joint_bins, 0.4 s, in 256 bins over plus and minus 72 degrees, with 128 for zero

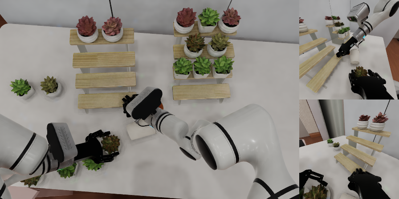R joints 92 121 -52 61 -25 -43 9, 432 55 56, 55 55 -63, 71 -70 0, 7. L joints -71 -116 88 -78 47 90 -8, 285 105 59, 32 -70 -64, -91 -42 1, 64. Camera 150 -3 850, 34 -2 -94, -1 -100 2

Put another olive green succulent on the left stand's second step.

128 128 128 128 128 128 128 29 127 129 125 127 130 127 130 0
